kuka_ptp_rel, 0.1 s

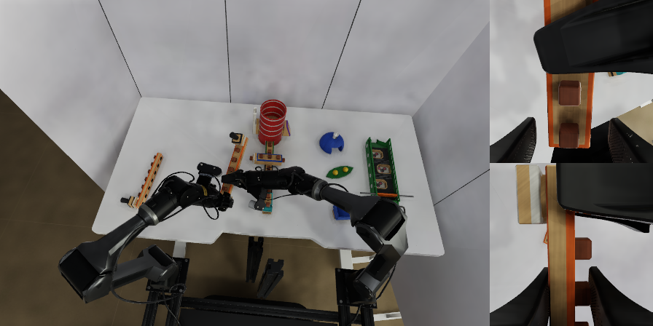R joints 46 104 -65 -79 -34 -48, 251 128 167, 11 92 -37, -28 39 88, 27. L joints -35 60 -45 -9 51 -13, 192 140 151, 28 -40 -87, -35 -89 29, 55. Camera -149 49 993, 49 3 -87, 7 -100 1

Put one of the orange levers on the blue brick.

R: PTP_REL {A1 -0.02, A2 0.01, A3 -0.04, A4 -0.02, A5 0.00, A6 0.05}
R: GRIP(0.0)
L: PTP_REL {A1 0.59, A2 -1.21, A3 -1.63, A4 -0.05, A5 2.89, A6 0.14}
L: GRIP(55.3)
